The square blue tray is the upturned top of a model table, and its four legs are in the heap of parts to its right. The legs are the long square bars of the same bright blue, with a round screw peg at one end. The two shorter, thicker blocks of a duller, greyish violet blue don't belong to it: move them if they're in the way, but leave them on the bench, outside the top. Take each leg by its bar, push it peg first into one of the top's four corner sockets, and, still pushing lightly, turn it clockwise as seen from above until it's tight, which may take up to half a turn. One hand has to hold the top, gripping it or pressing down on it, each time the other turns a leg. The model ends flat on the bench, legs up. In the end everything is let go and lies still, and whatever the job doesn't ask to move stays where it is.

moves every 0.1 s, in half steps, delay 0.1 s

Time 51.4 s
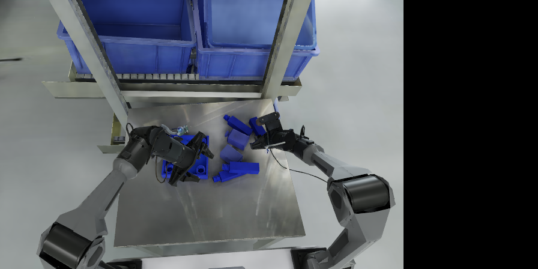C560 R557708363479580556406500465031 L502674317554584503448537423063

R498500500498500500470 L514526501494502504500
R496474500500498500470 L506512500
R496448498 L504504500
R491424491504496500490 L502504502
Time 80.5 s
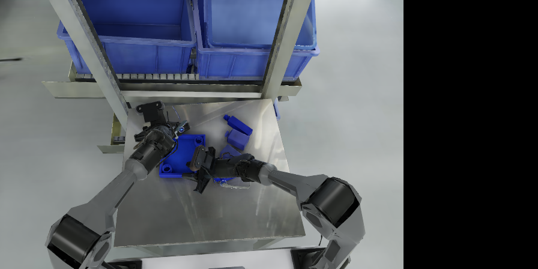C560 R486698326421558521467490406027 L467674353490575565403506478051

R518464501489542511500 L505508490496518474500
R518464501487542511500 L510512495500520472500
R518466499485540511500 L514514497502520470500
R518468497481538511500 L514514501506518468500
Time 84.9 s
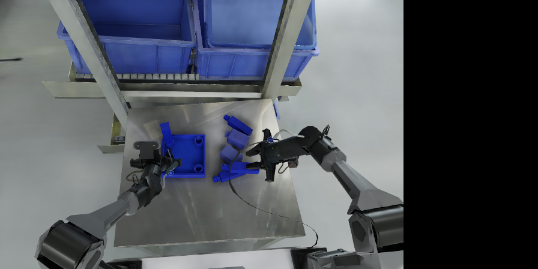C560 R538689328439579511505490599027 L462698344501558582400501500052

R509518485483504509500
R509518485483504509500
R507516484483504509500
R501514484485500509500
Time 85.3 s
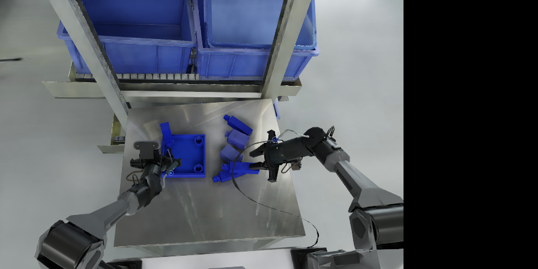C560 R541691329438578511511494599027 L462698344501558582400501500052

R495510482488498507500
R491510481490496507500
R491510481490496505500
R493508482490496505500
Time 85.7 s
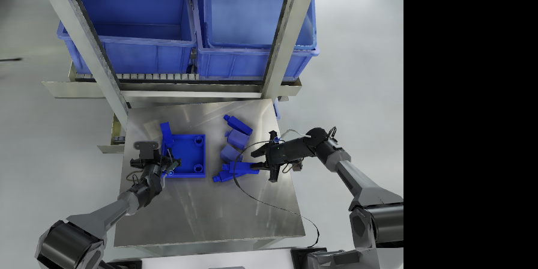C560 R542691328437577511513496599027 L462698344501558582400501500052

R495506486492496503500
R497504490496496504500
R496502496
hold
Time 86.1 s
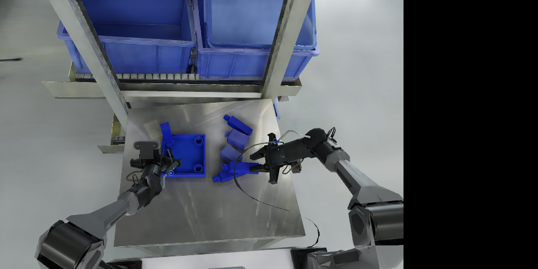C560 R541692327435576507511500599027 L462698344501558582400501500052

hold
hold
hold
R500500500500500500530 L504508498500500498476
R500500500500500500530 L506518498500502498476
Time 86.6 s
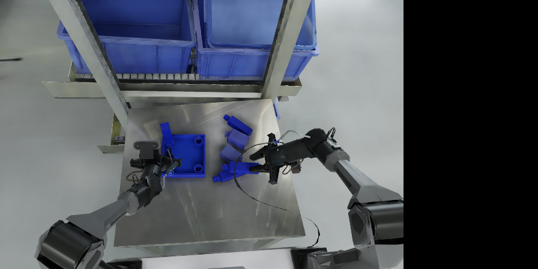C560 R541692326435576507511500599033 L462698344501558582400501500046

R498504496500496500516 L504524498500502498488
R496508494500492502500 L504528500
R496516494500494502500 L502526502
R498524496 L500526504
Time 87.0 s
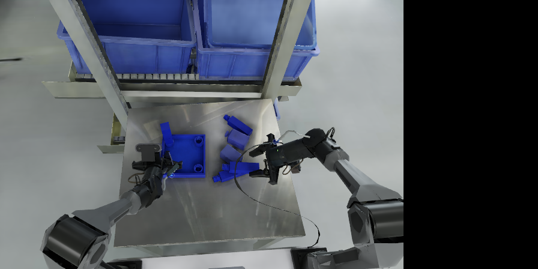C560 R541693326434575505508500600056 L463703343502559581400501502028

R500528498 L498514504
R502526502 L498504504
R502522504 L498496504
R502520504 L496494504
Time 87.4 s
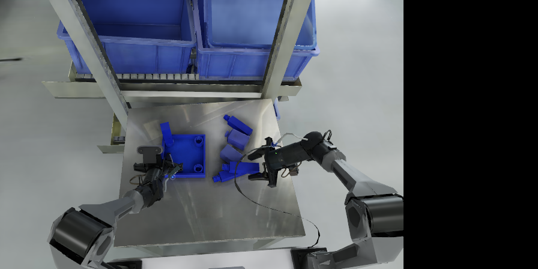C560 R540697325434575504507501600056 L463706343502559580400501502028

R502518504 L496494504
R502520504 L496494502
R502516502 L498494502
R502510502 L498496502
